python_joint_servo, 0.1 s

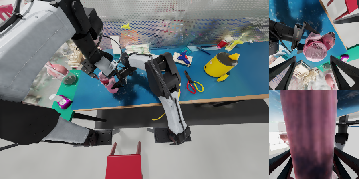R joints 30 139 106 -55 -74 92, 319 142 100, -47 84 -28, -87 -49 -1, 86. L joints -14 102 104 -90 0 112, 317 147 219, 5 -2 -100, -80 59 -5, 88. Camera 52 -4 554, 42 -3 -91, -4 -100 1
right.servo_j([0.530, 2.425, 1.848, -0.951, -1.291, 1.602])
right.gripper.move(0.086)
left.servo_j([-0.249, 1.773, 1.821, -1.566, 0.003, 1.954])
left.gripper.move(0.088)

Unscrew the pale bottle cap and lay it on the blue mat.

right.servo_j([0.532, 2.436, 1.853, -0.962, -1.267, 1.591])
right.gripper.move(0.045)
left.servo_j([-0.244, 1.786, 1.777, -1.563, -0.002, 1.984])
